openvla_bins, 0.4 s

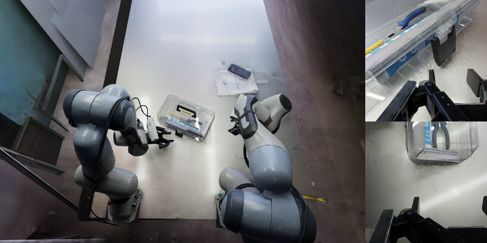R 260 16 1101, -38 26 89, 44 -79 42, 88. L -72 95 1280, 80 2 60, 30 85 -44, 50. Camera 1214, 1 -46 -89

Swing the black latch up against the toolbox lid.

128 128 128 128 128 128 254 132 123 133 128 128 128 145
